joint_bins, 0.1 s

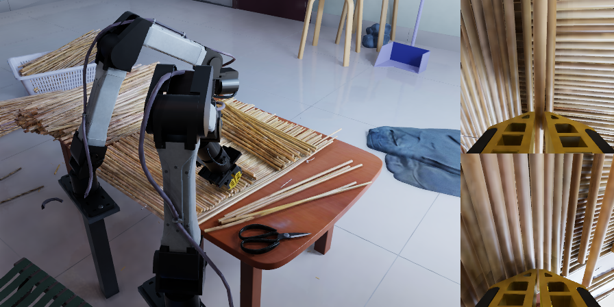R joints 46 102 57 -21 21 -53, 303 8 28, 51 3 -86, 86 9 51, 0. L joints -3 116 85 -69 2 -99, 337 206 41, -16 -2 -99, 98 11 -17, 6. Camera -242 -688 671, 52 67 -53, 79 -61 0

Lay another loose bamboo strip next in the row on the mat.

128 128 128 128 128 128 0 128 129 127 128 128 128 2
